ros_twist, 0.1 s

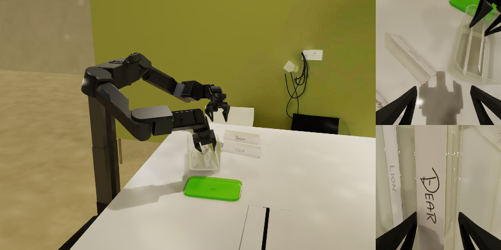R 513 -87 77, 14 33 -93, 90 35 26, 56. L 502 148 155, 36 -60 -72, -78 -61 12, 75. Camera 992 -1666 807, -32 88 -34, 94 34 0

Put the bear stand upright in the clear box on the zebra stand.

right_twist: {linear: {x: 0.024, y: 0.002, z: -0.106}, angular: {x: 0.01, y: -0.04, z: -0.02}}
right_gripper: {position: 0.044}
left_twist: {linear: {x: 0.023, y: 0.110, z: -0.019}, angular: {x: 0.06, y: -0.08, z: 0.73}}
left_gripper: {position: 0.075}
